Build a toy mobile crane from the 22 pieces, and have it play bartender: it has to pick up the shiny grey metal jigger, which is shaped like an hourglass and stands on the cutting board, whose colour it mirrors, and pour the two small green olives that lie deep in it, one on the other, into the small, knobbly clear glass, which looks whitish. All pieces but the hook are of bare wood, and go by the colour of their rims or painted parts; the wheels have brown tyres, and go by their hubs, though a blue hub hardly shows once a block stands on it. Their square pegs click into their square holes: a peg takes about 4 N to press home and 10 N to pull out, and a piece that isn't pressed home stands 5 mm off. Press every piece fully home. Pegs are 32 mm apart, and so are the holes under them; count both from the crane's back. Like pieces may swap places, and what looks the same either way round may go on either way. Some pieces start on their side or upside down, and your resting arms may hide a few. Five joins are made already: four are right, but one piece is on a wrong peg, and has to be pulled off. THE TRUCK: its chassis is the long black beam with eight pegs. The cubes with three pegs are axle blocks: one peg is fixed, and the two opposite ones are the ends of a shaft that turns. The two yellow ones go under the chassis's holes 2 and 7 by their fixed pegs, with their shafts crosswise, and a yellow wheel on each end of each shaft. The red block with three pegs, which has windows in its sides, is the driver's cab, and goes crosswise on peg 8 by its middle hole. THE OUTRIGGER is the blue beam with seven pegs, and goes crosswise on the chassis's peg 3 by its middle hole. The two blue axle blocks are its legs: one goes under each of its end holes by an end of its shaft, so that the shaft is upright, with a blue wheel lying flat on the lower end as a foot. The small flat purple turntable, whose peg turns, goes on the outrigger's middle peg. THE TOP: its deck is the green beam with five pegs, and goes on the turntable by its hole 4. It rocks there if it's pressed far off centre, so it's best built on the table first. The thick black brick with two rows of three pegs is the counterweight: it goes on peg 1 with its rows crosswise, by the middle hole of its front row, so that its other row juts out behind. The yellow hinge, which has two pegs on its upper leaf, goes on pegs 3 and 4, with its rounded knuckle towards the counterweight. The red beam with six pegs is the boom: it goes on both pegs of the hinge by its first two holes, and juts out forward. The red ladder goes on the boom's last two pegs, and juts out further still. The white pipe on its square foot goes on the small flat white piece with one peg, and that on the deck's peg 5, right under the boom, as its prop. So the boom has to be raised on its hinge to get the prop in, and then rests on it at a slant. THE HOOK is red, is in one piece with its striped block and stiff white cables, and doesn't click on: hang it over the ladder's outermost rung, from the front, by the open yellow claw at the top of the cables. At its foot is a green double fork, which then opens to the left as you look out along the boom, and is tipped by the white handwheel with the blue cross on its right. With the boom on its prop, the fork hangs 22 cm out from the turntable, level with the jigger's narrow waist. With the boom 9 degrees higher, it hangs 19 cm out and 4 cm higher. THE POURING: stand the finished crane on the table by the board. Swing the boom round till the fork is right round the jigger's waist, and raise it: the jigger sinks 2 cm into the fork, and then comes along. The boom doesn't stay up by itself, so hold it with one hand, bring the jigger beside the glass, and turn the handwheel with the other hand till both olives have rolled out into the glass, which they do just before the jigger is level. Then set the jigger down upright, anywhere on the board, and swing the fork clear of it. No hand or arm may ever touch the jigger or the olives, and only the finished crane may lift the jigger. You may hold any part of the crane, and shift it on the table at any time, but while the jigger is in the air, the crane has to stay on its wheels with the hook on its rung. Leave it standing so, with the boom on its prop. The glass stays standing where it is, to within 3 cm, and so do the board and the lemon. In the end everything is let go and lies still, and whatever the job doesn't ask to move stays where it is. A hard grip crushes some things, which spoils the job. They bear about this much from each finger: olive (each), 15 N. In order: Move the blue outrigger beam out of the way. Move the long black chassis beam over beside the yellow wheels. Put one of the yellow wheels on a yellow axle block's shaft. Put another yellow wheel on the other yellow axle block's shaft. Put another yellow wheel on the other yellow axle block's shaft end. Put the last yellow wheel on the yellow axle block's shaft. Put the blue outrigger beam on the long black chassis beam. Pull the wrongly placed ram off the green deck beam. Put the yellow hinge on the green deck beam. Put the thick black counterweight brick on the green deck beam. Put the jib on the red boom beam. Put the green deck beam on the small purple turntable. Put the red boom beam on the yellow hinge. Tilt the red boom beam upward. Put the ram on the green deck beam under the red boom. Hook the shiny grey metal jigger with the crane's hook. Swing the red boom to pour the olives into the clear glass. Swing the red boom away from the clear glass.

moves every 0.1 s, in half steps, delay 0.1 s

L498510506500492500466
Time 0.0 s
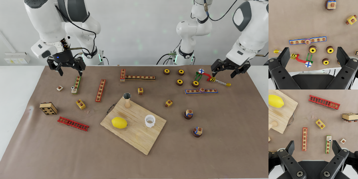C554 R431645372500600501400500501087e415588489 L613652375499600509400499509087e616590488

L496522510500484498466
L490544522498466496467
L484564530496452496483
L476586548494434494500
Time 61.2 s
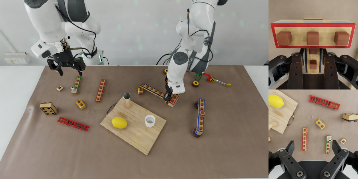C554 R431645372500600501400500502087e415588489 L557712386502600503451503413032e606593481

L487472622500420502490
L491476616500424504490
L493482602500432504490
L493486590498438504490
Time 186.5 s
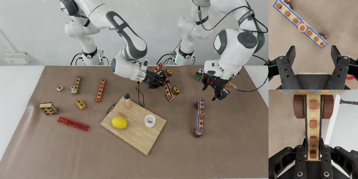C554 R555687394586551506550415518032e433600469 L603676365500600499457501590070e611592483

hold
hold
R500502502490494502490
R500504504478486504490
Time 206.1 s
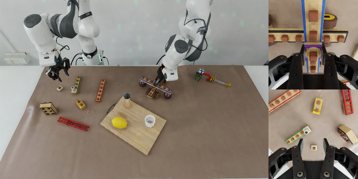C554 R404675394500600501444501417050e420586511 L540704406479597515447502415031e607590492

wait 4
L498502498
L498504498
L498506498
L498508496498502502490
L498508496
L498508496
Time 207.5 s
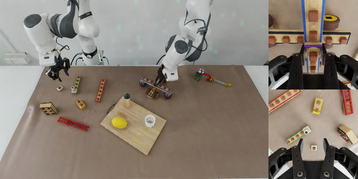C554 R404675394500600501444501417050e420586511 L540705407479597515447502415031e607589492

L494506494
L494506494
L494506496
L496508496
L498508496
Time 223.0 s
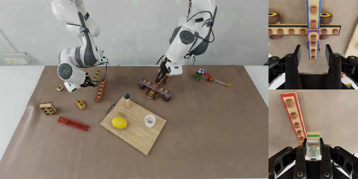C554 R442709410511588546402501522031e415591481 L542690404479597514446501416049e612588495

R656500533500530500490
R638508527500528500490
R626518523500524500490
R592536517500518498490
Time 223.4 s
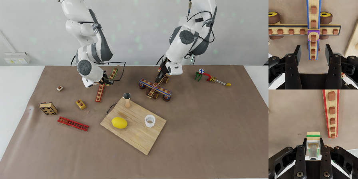C554 R465710415517588544407500536031e418591482 L542690404479597514446501416049e612588495

R568552509500514498490
R540558500502510496490
R522558496502506496490
R512544492504504496490
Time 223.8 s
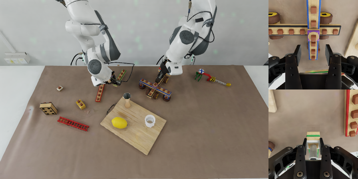C554 R473717417519589542409500541031e420591480 L542690404479597514446500416049e612588495

R510530492
R508520492
R508514490
R506508490
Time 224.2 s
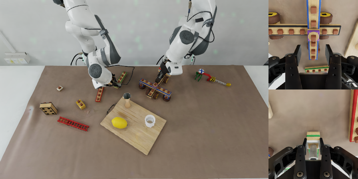C554 R473721417520588543409500542031e420593477 L542690404479597514446500416049e612588495

R506506490
R506504490
R506504490
R506504492
R506504492
R506504492
R506504492
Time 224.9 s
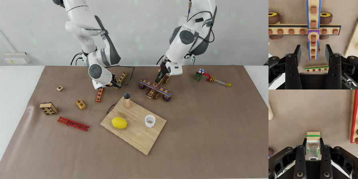C554 R474721417520588543409500542031e420593476 L542690404479597514446500416049e612588495

R504502492
R504500494
R500498496
hold
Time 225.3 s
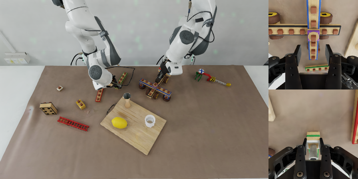C554 R474722416521588543409500543031e419593475 L542690404479597514446500416049e612588495

hold
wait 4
L488496504496508502500
L478490508492514502500
L456482518484526502500
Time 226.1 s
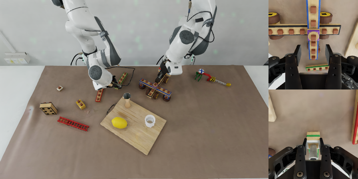C554 R474722416521588543410500543031e419594475 L541690404479597514444499417049e612588496

L440478526476536502500
L418478539466550502500
L402480547458562502500
L392486553454570498500
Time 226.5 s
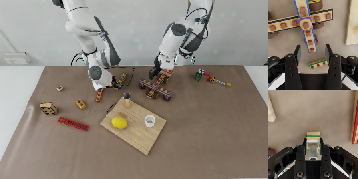C554 R474722416521588543410500543031e419594475 L529686409479598504427487433049e613588498

L388492555452574496500
L388496555452576492500
L386500553452576488500
L386508551452576484500
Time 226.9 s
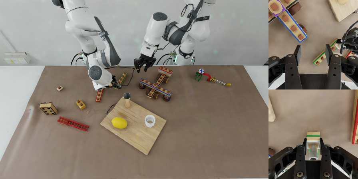C554 R474722416521588543409500542031e419594475 L511685418480597487407477472049e612588501

L382518547452574482500
L380552543452572478500
L378586537454570476500
L392624527464558478500
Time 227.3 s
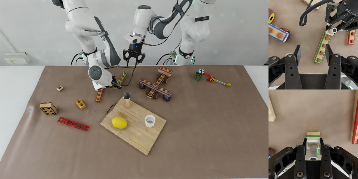C554 R474722416521588543409500542031e419594475 L495687427481593468402485516049e606588501

L408648517474544480500
L430650505482528484500
L440642500488520488500
L448616490492512492500
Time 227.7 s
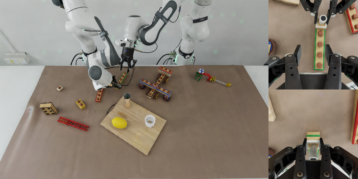C554 R474722416521588543409500542031e419594475 L486707432481590461408498539049e594591496

L452594480494506496500
L458570472
L464556468
L472538472498494500500
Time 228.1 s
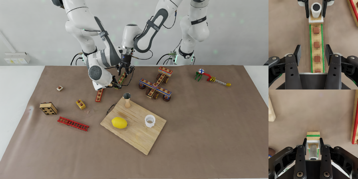C554 R474722416521588543409500542031e419594475 L483717432481590460410501544049e586595492

L476528476498494502500
L478520480498494502500
L480518484498494502500
L480518484500494502500
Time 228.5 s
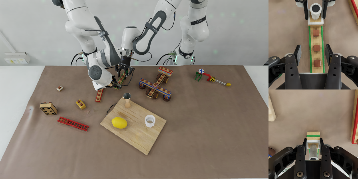C554 R474721416521588543409500542031e419593475 L482719431481590460410501544049e583596491

L480518484500494500500
L482518486
L486516488
L492512492
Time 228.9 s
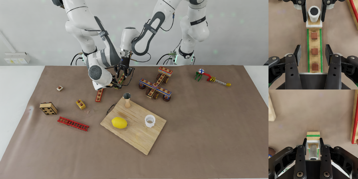C554 R474721416521588543409500542031e419593475 L480720429482589459409500542049e581597490

L498504496
L504496498
L506492500
L508492502
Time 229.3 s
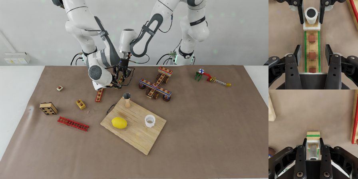C554 R474721416521588543409500542031e419593475 L479722428482590459409501542049e579599489

L508492502
L508494502
L508492504
L506492504
L506492504
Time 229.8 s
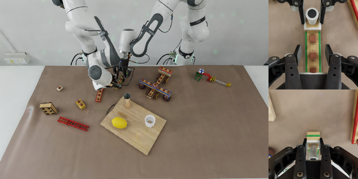C554 R474721416520588543409500542031e419593475 L479722428482590459409501541049e580598489

L506494504
L506498506
L506502506
L506504506
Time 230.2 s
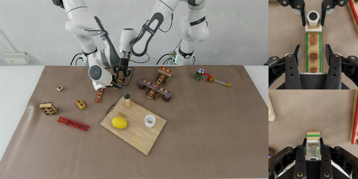C554 R474722416520588543409500542031e419593475 L480721428482589459409501541049e580598490

L504502506
L502502504
hold
hold
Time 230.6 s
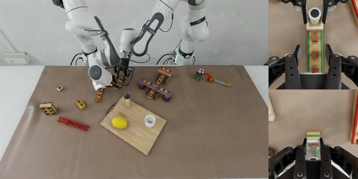C554 R474722416520588543409500542031e419593475 L480721429483590459409501541049e580598490

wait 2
L494506496498500502500
L492512492496500504500
L488518490494498506500
L488520490496498506500
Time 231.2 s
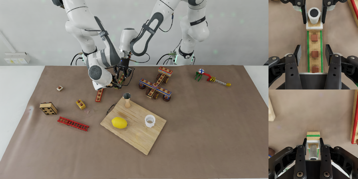C554 R474722416520588543409500542031e419593475 L480721428482588457409502542049e580598490

L488526488
L486530488
L484536486
L484534486
